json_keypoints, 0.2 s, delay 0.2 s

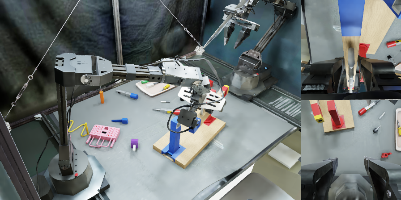R -1 -287 302, 0 44 -90, 100 1 0, 40. L -148 3 188, 11 -47 -88, 96 29 -3, 20. Camera -573 586 755, 63 -49 -60, -62 -79 0
{"right": {"points": [-0.7, -340.0, 410.1, -31.1, -287.4, 302.3, 29.2, -287.0, 302.4]}, "left": {"points": [-161.6, 58.5, 293.6, -129.3, 8.3, 187.6, -167.3, -3.2, 188.9]}}

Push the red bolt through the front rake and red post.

{"right": {"points": [-0.6, -340.1, 410.0, -30.9, -287.6, 302.2, 29.0, -287.1, 302.1]}, "left": {"points": [-153.3, 73.5, 274.9, -132.5, 16.0, 171.1, -152.1, 12.2, 171.2]}}
